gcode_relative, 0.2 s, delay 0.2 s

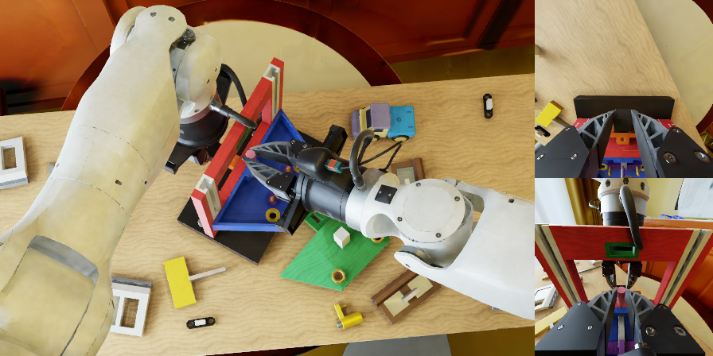R 396 -8 205, 54 75 -38, 81 -58 0, 11. L 438 51 146, -7 -10 -99, 81 -58 0, 24. Camera 110 14 1064, 29 -4 -96, -12 -99 0

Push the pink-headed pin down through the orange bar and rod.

T1 G91 G1 X4.0 Y6.2 Z0.0 A0.0 B0.0 C0.0 S0.0
T2 G91 G1 X0.4 Y-0.8 Z-0.2 A0.0 B0.0 C0.0 S0.0
